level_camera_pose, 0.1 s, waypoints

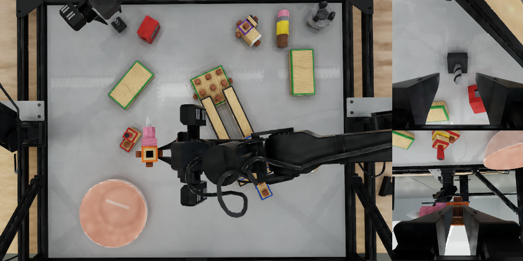R -70 519 -43, -87 49 -2, 1 -3 -100, 13. L -229 663 314, 17 97 -19, 74 0 67, 45. Camera 716, -1 100 1, 100 1 0
R483630239413549498501497400013 L443666328517597481574500567045

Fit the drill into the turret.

R483630239413549498501497400000 L443670328517597481574500567046
